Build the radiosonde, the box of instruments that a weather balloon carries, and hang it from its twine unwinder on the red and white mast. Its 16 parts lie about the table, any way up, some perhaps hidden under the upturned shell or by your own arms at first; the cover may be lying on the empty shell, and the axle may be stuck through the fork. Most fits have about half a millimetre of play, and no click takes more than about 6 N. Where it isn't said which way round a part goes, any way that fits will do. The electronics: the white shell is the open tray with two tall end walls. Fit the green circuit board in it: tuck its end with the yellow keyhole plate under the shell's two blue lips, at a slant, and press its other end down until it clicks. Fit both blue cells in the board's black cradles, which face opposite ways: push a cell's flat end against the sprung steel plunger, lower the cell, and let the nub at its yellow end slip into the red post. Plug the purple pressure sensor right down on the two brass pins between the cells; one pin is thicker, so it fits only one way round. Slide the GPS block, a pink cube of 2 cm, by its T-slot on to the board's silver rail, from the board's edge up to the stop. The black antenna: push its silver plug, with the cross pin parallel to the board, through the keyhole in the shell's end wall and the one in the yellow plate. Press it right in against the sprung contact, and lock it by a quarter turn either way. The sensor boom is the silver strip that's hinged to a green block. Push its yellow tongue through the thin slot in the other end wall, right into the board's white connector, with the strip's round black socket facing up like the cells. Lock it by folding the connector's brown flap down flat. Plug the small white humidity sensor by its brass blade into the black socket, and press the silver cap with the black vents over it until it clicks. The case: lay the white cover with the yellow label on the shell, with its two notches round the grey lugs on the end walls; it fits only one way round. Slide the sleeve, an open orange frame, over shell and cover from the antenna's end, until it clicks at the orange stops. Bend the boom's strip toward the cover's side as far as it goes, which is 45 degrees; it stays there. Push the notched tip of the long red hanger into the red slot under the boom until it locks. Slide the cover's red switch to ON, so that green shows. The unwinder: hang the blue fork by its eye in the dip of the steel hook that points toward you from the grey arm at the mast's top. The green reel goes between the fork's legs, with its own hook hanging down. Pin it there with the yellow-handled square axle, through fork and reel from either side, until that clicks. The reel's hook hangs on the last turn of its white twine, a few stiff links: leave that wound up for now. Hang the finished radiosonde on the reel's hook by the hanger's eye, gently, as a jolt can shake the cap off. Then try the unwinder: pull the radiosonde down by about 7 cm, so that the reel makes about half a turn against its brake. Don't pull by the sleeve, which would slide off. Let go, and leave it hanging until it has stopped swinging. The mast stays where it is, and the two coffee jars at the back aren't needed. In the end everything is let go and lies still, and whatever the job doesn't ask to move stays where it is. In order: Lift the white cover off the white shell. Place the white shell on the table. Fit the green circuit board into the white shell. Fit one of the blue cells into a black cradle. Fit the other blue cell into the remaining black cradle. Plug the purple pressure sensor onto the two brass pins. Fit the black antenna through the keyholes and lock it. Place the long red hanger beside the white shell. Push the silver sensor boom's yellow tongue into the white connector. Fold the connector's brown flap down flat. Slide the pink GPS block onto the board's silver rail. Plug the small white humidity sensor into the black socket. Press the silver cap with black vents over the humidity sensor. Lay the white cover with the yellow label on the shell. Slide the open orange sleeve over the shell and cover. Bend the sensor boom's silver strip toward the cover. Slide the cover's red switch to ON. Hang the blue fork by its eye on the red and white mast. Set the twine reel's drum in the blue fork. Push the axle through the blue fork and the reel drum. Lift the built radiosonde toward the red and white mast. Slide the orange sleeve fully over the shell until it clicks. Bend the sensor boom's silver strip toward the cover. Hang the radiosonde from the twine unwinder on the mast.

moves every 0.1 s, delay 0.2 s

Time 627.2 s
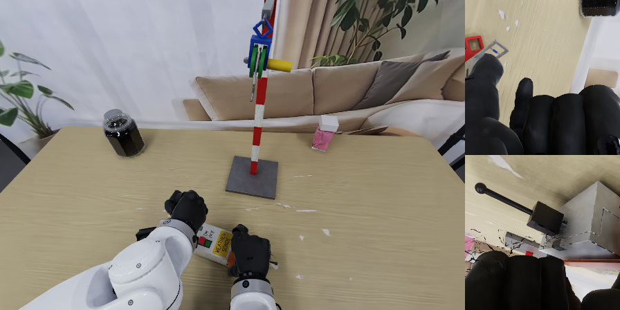C548 R507645299472589536466526409075e558595191 L465624312454587519537499593030e400582230

L496503498
L497502499
L498501499
L498501499
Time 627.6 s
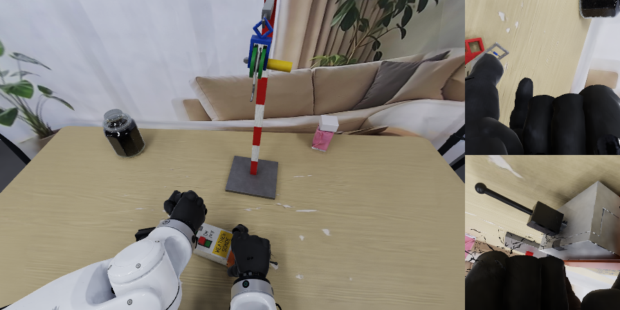C548 R507645299472589536466526409075e558595191 L464625312453587519536499593030e398579233

hold
hold
hold
hold
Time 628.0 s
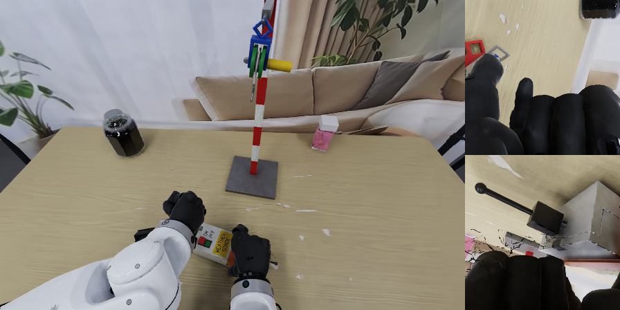C548 R507645299472589536466526409075e558595191 L464625312453586518536500593030e397578234

R500499500499500499490 L501498496495502494531
R500499501498499499490 L502497491490504488531
R499498502497499500490 L500494492489504486516
R500498503497499500490 L500495491488504486500
